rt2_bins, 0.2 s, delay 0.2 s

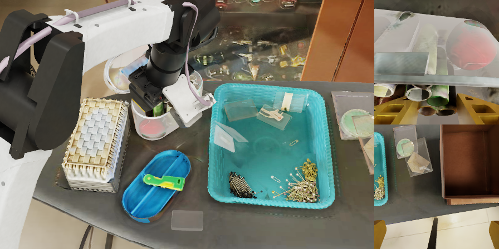R 275 -352 304, 47 1 -88, -1 -100 -1, 94. L 426 166 62, 18 25 -95, -84 54 -1, 32. Camera -124 -1 709, 60 12 -79, 18 -98 0

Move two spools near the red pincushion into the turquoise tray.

0 128 128 128 128 128 128 0 130 128 149 128 128 128 180
